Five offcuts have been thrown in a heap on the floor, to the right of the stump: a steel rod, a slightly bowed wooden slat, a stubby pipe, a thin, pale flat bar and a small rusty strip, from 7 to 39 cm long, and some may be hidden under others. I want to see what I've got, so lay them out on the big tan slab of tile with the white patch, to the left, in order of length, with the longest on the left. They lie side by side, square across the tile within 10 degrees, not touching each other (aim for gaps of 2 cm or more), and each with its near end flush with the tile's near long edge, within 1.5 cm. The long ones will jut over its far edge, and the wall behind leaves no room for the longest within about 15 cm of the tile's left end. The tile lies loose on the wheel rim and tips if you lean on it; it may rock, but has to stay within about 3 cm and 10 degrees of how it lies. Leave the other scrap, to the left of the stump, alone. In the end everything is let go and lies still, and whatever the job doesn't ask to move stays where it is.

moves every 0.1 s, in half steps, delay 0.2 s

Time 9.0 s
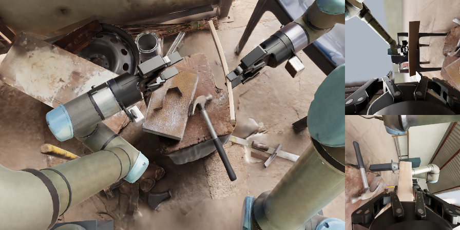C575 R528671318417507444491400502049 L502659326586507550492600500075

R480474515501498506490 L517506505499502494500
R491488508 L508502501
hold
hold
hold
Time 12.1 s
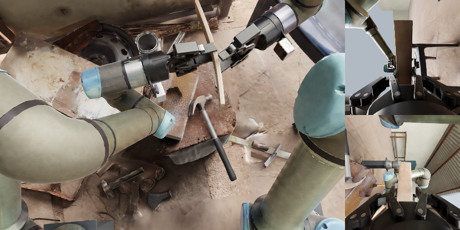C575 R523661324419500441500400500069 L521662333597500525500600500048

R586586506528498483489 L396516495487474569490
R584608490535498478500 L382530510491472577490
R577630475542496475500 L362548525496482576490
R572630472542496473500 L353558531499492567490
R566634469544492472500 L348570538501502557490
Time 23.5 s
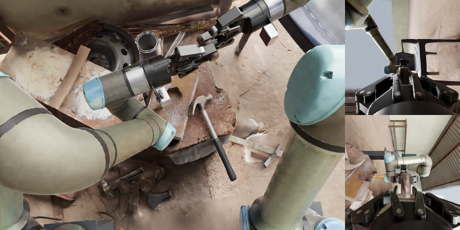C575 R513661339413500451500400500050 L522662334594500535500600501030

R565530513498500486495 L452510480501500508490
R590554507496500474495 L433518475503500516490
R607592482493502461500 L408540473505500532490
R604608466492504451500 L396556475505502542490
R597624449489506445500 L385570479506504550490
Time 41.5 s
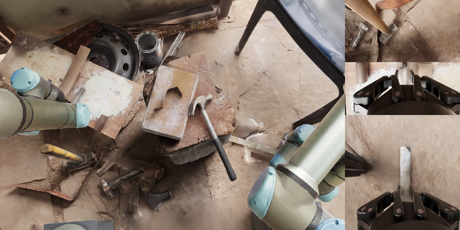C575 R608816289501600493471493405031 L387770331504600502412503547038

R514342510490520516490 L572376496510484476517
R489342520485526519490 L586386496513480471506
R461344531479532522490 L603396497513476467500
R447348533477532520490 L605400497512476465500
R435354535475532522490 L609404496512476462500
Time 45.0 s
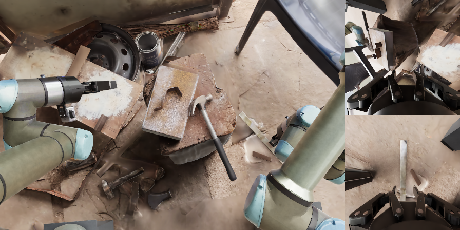C575 R598803300494600493423491437056 L444708330561572534421560513056

R500528498
R500512498
hold
hold
hold
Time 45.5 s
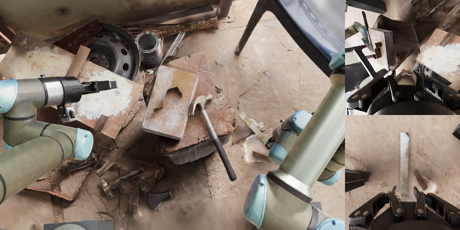C575 R598814300495600493422492437056 L444708330561572534421560513056

R500506500
R500512500
R500526500
R500534500
R500536498
R500530498
R500524500
R500520500
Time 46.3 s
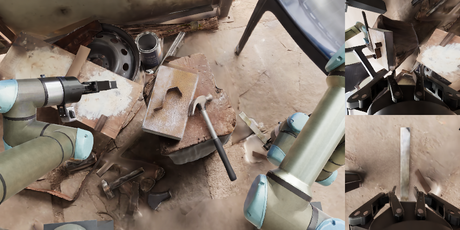C575 R598820300495600493423492437056 L444708330561572534421560513056

R500512500
R498504500
R500500502500500502460
R500500502500500502460
R500500502500500500460
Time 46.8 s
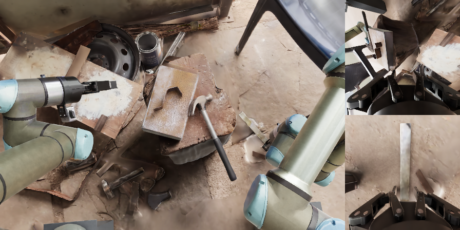C575 R598823299495600493423492437055 L444708330561572534421560513056

R500500502500500500461
R500496500500500500470
R502500502500500500470
R502494502500500500470
R502498502
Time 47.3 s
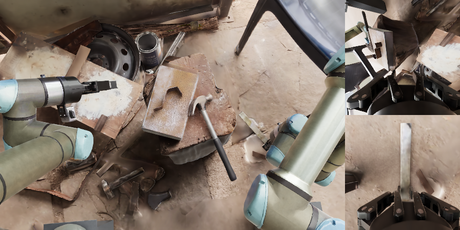C575 R598822300495600493423492437030 L444708330561572534421560513056

R503498504
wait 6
R500486500 L504496499
R500470500 L510494500499500496500
R498442498 L516488499499498494500
R496424501 L522484498501496492500
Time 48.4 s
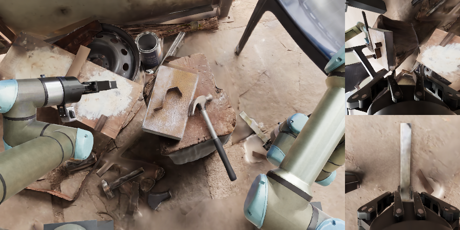C575 R599821300495600494423492437030 L445708330561572534421560513056

R487388506497502507490 L528478499500496490500
R478364514494504511490 L534474498502496488500
R464348524491508520490 L544468499501494482500
R454352530488508524490 L552464497501492480500
R445354536485508529490 L560458496500492476500
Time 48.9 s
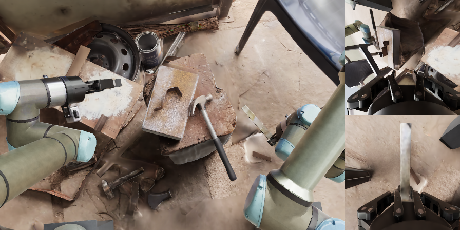C575 R596798301490599491422486439030 L450704330565567537426566511056

R441356536483508529490 L562456496500492476500
R436360539483508531490 L564454497500492474500
R434362540481510532490 L564454497500492474500
R430364540479508534490 L566454497500494474500
R428362541479508534490 L566452497500494474500
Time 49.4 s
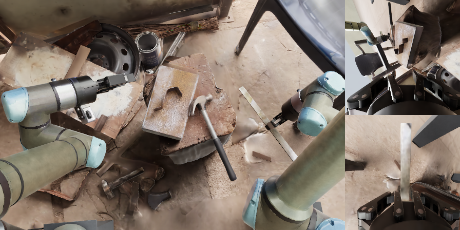C575 R583765309466592480424461447030 L463694329574553542439579507056

R422364542479506534490 L564452497500494474500
R421366540479504534490 L564452497500494474500
R418368540477504534490 L564454497498494474500
R417370538477502534490 L567454499498496474500
R413370537477502534490 L564452497498496474500
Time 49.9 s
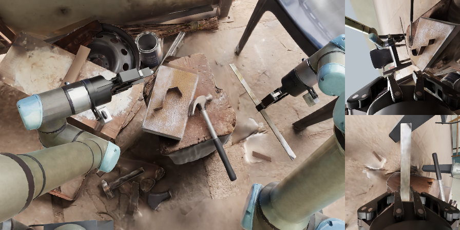C575 R566734318442575468436434460030 L478683328581537545457590504056

R413372535478500536490 L564452497499496472500
R411372535478502536490 L564452497499496472500
R409374536478500536490 L565454499499498472500
R407376536477500534490 L562454498498498476500
R406378534478498536490 L558458496498498476500
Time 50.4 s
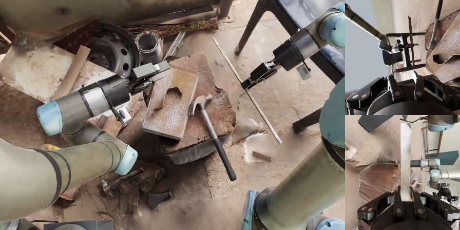C575 R546704327424549458458413475030 L492673328586519548477597502056

R406378534476498537490 L552462497498498478500
R404378534478498536490 L544466499499500480500
R410386533479500534490 L536472498497500484500
R416396530481500532490 L530478497498500488500
R439422520484500525490 L522484498501500492500
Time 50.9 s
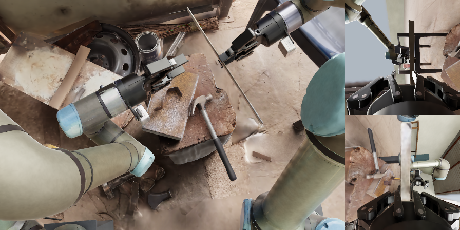C575 R525675335415518451485402491030 L504664327587505549494600500056

R452444516489498518490 L518488499501500494500
R477476508495498509490 L510494500
R488492504 L506498499
hold
hold
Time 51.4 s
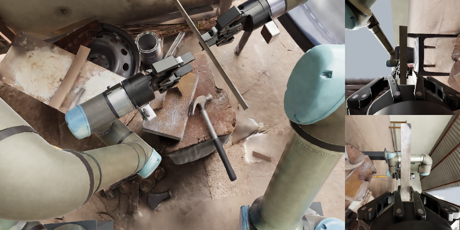C575 R513660339414500450500400500030 L508661327587500549500600500056

hold
L509498503
L515498506500502500500
L533498515
L546498521
L551498524
L546500523
L533502517
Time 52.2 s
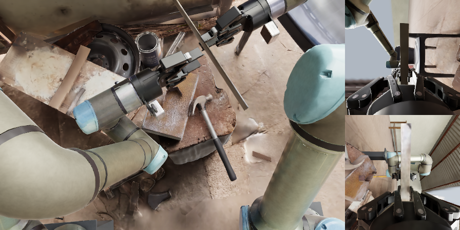C575 R513660339414500449500400500030 L514661330588500548500600500056

L524502512
L511500506
L507500503
L500500500500502500460
L500500500500502500460
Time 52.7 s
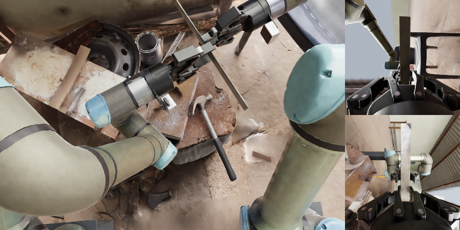C575 R513660339414500449500400500030 L520661333588500548500600500056

L500500500500502500460
L500500500500500500460
L500498500500500498470
L500498500500500498470
L500498500500500500470
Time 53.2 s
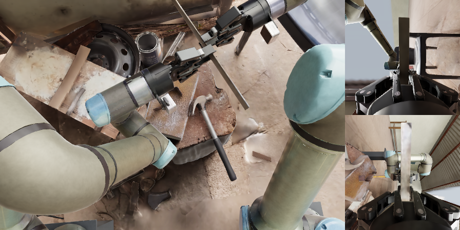C575 R513660339414500449500400500030 L520661333588501548500600500031

hold
hold
hold
hold
R500500500500500500520
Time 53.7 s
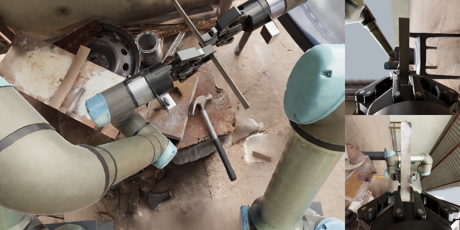C575 R513660339414500449500400500030 L520661333588501548499600500030

R502500500500500500520
R502500500500500500520
R500500500500502500513
R513500508 L485502494
R525502514 L472504489
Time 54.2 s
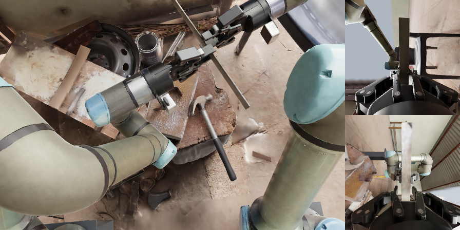C575 R513661339414500449500400500049 L520661333588500548500600500030

R556520517505498495500 L431512489497500509490
R575544514511498492500 L404522496495500517490
R591582497520496485500 L371536516491500532490
R587606477525494480500 L361546527490502538490
R581622460530492475500 L352552539491502542490
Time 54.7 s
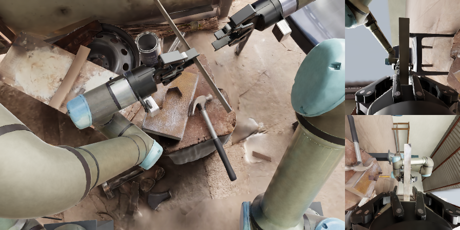C575 R524666341414505449497400495050 L507663332588508547493600498030

R576622457532490474500 L354556539491504542490
R571626454532490474500 L357560542493504544490
R569626452532488474500 L359562544493506544490
R567626450530488475500 L362564546495508543490
R565626451530486475500 L364566545495510543490
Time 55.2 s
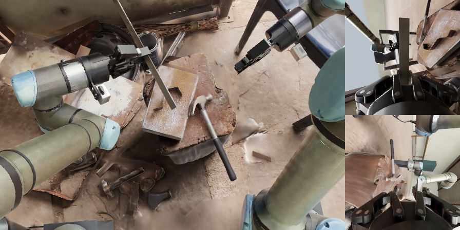C575 R542694333421533448479406471050 L474676340581540544460591491030

R564628449530486475500 L364570545497514545490
R562628449530486475500 L366572547497514545490
R562626447530484475500 L366576547499518543490
R562628447528484473500 L366578549499518543490
R560626445528482473500 L370584546499522543490
